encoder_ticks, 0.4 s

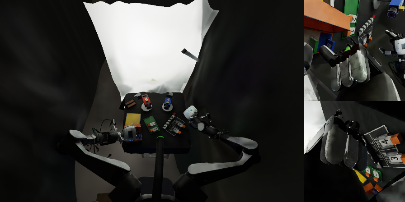R joints -35 -39 45 -127 -17 44, 424 -270 91, 0 1 -100, -92 -40 0, 97, tips 26 133 65, 32 7 74, 21 72 4, 37 72 -9, 51 70 -22. L joints 64 -29 39 41 -54 70, 304 192 84, 1 0 -100, 14 -99 0, 16, tips 28 -94 80, 26 -51 81, 14 -73 20, 29 -74 7, 44 -78 -6. Camera -118 18 1182, 54 2 -84, 1 -100 -1
1649,1609,2562,603,1854,2551,97,26,133,65,32,7,74,21,72,4,37,72,-9,51,70,-22,2776,1713,2491,2513,1434,2842,16,28,-94,80,26,-51,81,14,-73,20,29,-74,7,44,-78,-6

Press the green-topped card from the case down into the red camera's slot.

1649,1609,2562,603,1854,2551,97,26,133,65,32,7,74,20,72,4,37,72,-9,51,70,-22,2760,1677,2487,2501,1465,2865,22,28,-93,80,26,-51,81,14,-73,20,29,-74,7,44,-78,-6
